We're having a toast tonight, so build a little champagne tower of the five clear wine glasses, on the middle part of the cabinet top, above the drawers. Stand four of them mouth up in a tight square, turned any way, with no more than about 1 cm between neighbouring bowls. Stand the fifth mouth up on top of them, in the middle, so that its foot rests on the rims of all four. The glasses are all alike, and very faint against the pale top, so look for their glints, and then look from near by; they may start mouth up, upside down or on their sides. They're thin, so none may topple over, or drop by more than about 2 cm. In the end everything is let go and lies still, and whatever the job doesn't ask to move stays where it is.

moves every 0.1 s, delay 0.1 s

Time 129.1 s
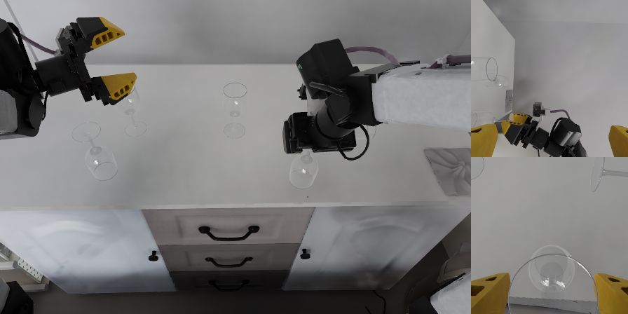C551 R534622353497590544600502504056 L457585379586502551500400504081

R500500500500500500490
R500500500500500500490
R500500500500500500495
R500500500500500500495
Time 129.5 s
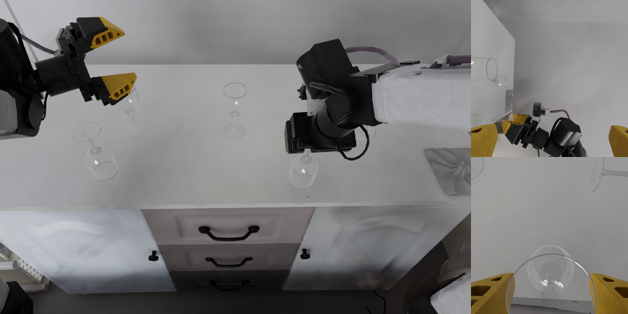C551 R534622353497590544600502504052 L457585379586502551500400504081

R500490501500500501495 L514498502
R499480501500500502505 L529496504
R499471502 L539494505
R495467508502500509500 L547492505502499500500
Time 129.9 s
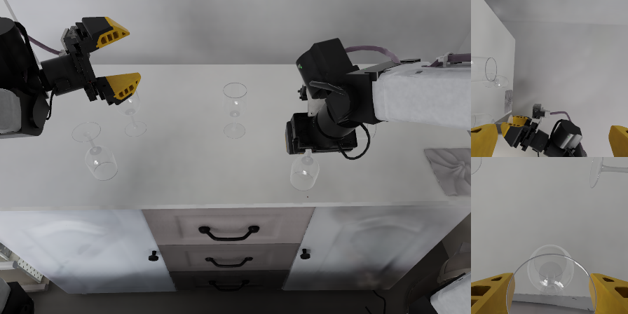C551 R535621351498592539600500504053 L465585379587502550500400505081

R490463515504501516500 L546491506502498500500
R488464515504500519500 L540491507502497500500
R487463516504501523500 L538493506501497500500
R484463516503500527500 L538495505501497500500
